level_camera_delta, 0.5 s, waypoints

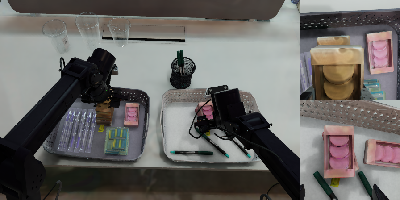R 224 758 361, 0 86 52, 98 -9 15, 71. L -137 738 409, 5 97 24, 99 -1 -16, 51. Camera 870, 1 87 49, 100 -1 0

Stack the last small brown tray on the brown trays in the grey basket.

R498499504502498500501 L487537506502492500494
